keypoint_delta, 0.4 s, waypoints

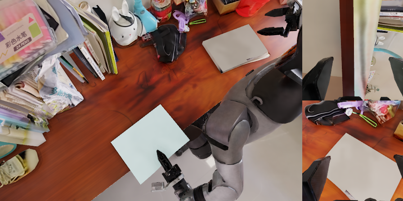R 392 517 453, -70 61 38, 50 3 87, 81. L 28 698 21, -55 7 83, -7 -100 4, 72. Camera 701, 0 95 31, 100 0 0

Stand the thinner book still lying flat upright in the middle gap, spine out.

L502499494496498499496507496
